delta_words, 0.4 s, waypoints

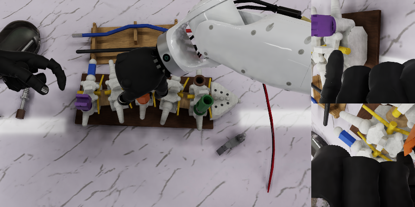R -42 592 260, 5 100 -1, 100 -5 -6, 50, tips -30 -107 212, -18 -171 208, -24 -125 103, -9 -127 94, 10 -120 89. L -241 588 255, 80 10 -59, 27 82 50, 43, tips -15 132 200, -7 180 194, -15 136 94, 0 135 82, 16 127 79. Camera 700, -2 93 36, 100 2 0

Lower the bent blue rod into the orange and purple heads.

R right 21 up 39 near 20 tipnear 10 cw 21 tipleft 10 open 3 L right 20 up 9 away 16 tipaway 6 tipleft 6 close 1t500500500i500500500
